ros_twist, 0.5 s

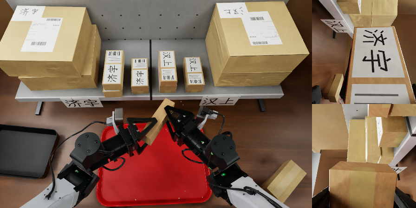R 297 -39 242, 73 68 -1, -1 -1 -100, 57. L 252 8 234, 50 -86 -7, 6 -5 100, 93. Camera 51 0 784, 46 -1 -89, 1 -100 1

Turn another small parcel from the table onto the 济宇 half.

right_twist: {linear: {x: 0.000, y: -0.001, z: -0.001}, angular: {x: -0.01, y: 0.00, z: -0.01}}
right_gripper: {position: 0.017}
left_twist: {linear: {x: 0.002, y: 0.000, z: 0.001}, angular: {x: 0.01, y: -0.02, z: 0.00}}
left_gripper: {position: 0.016}
